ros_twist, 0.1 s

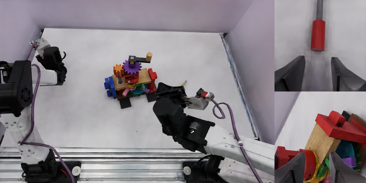R 287 -117 181, 96 -17 -24, -29 -51 -81, 26. L 509 436 34, 68 65 -33, 69 -72 0, 29. Camera -2 3 704, 46 -3 -89, 0 -100 3

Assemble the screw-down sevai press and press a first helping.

right_twist: {linear: {x: 0.006, y: -0.069, z: -0.082}, angular: {x: -0.55, y: 0.37, z: -0.10}}
right_gripper: {position: 0.027}
left_twist: {linear: {x: 0.000, y: 0.000, z: 0.000}, angular: {x: 0.00, y: 0.00, z: 0.00}}
left_gripper: {position: 0.029}
